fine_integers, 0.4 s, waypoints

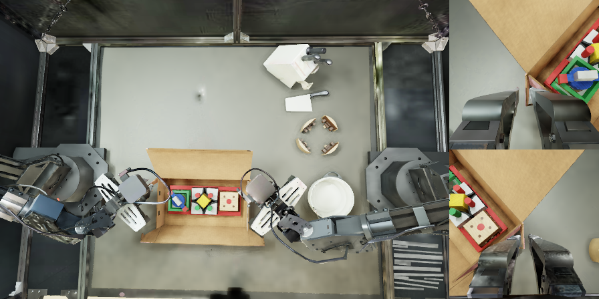R -15 -62 112, 42 38 -82, 74 -67 7, 10. L -12 231 103, 42 -38 -83, -75 -66 -8, 11. Camera 4 4 860, 10 3 -99, 2 -100 -3
-1523,-6209,11174,-25830,-11796,-8450,1024,-1203,23059,10314,25768,-12101,8406,1090

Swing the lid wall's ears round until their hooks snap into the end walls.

-949,-7485,10504,-23192,-15439,-6828,976,-578,24350,9829,23218,-15521,6667,960
